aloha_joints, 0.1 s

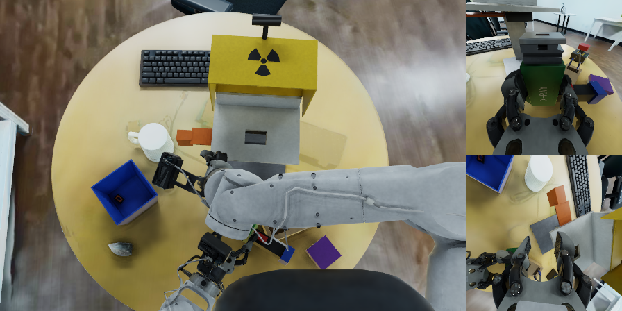R joints 20 -82 -20 -100 -10 28 55, 433 96 237, 51 27 -81, 84 -36 41, 48. L joints 90 -54 -31 -108 68 25 18, 314 17 123, 83 -56 -7, -55 -83 5, 66. Camera 182 41 1030, 33 -1 -94, -2 -100 0
[1.576, -0.950, -0.545, -1.881, 1.178, 0.435, 0.316, 0.55, 0.351, -1.435, -0.346, -1.741, -0.167, 0.483, 0.962, 0.40]

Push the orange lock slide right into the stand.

[1.550, -1.120, -0.610, -1.784, 1.147, 0.557, 0.341, 0.25, 0.324, -1.614, -0.404, -1.513, -0.317, 0.406, 0.945, 0.51]
